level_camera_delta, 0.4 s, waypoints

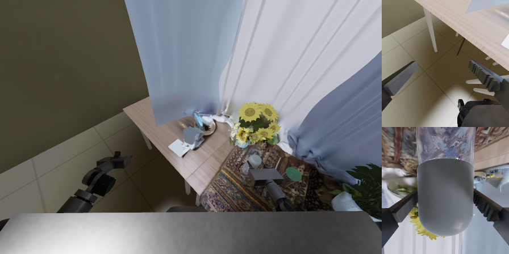R 387 731 358, -3 39 92, -100 1 -4, 69. L -426 757 410, 0 70 72, 100 -2 3, 78. Base. Camera 870, 0 75 66, 100 0 0

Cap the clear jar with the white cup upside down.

R502492489501501500509 L500500500500500500499 B500500500
